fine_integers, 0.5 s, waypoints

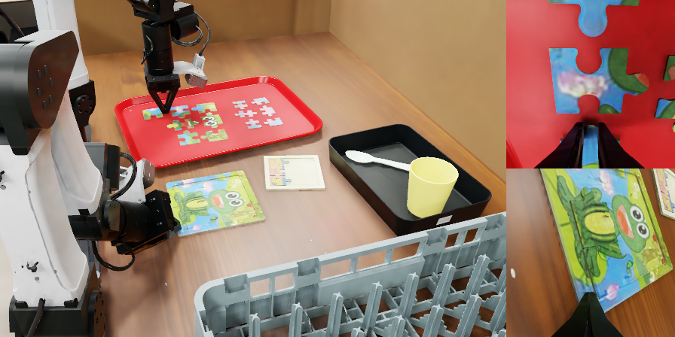R 155 0 18, 64 45 -62, 76 -31 57, 0. L 198 402 22, 0 1 -100, -1 -100 -1, 12. Camera 101 -631 570, 23 78 -58, 96 -28 0
15525,-24,1765,20824,17972,13298,0,19831,40181,2168,-31342,142,-48,1192

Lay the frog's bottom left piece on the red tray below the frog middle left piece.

15161,-339,1168,20882,18314,12847,0,19583,40046,1568,-31527,161,272,874
